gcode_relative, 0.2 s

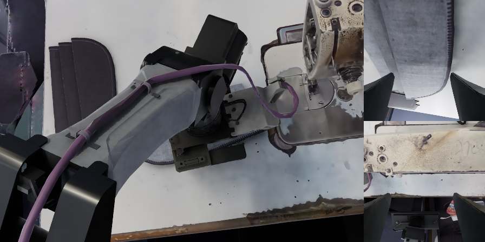R 280 -234 310, 49 0 -87, -1 -100 -1, 87. L 260 87 25, 12 3 -99, -99 -10 -12, 79. Camera 9 2 727, 36 11 -92, -9 -98 -15

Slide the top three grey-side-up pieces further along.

T2 G91 G1 X-0.5 Y-0.9 Z-0.6 A-0.3 B0.8 C-0.2 S79.2
